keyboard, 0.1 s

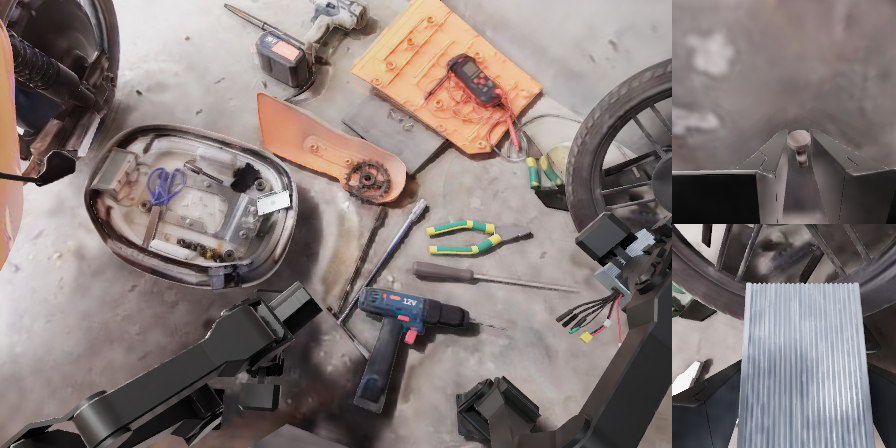R 441 670 174, 41 84 36, 66 0 -75, 60. L -117 839 66, 0 100 0, 6 0 100, 11. Camera 853, -1 94 34, 100 1 0

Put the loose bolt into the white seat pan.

R> x41 L> r1 x11
